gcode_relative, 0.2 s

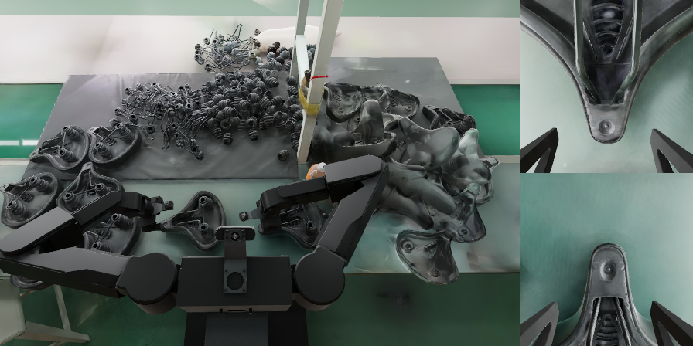R 274 -93 101, -1 4 -100, 98 20 0, 77. L 291 302 92, 6 -36 -93, -99 -10 -2, 77. Camera -151 -47 1166, 51 -2 -86, -1 -100 1

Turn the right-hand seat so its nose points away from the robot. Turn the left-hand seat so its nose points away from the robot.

T1 G91 G1 X0.0 Y0.0 Z0.0 A0.0 B0.0 C0.0 S77.9
T2 G91 G1 X0.0 Y0.2 Z-0.5 A0.0 B0.0 C0.0 S78.2
